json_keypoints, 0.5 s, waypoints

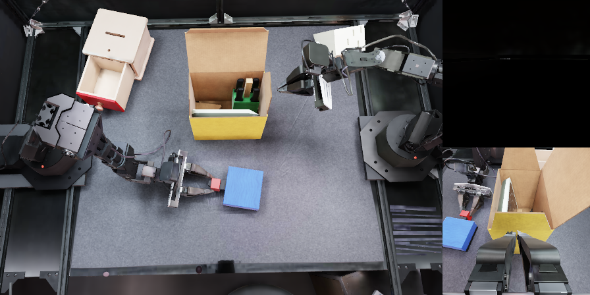R 93 -135 218, 0 82 -58, 100 2 1, 0. L -96 40 25, -17 -96 -22, 99 -17 0, 30. Camera -285 9 1010, 29 0 -96, -2 -100 -1
{"right": {"points": [94.1, -233.0, 287.6, 83.5, -135.2, 218.1, 103.5, -134.9, 218.4]}, "left": {"points": [-76.3, 155.5, 51.7, -71.6, 35.8, 25.4, -120.8, 44.3, 25.4]}}

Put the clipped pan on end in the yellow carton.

{"right": {"points": [94.2, -232.9, 287.7, 83.4, -135.1, 218.3, 103.8, -134.8, 218.5]}, "left": {"points": [-75.4, 153.4, 50.6, -86.1, 36.2, 25.1, -105.8, 39.7, 25.0]}}
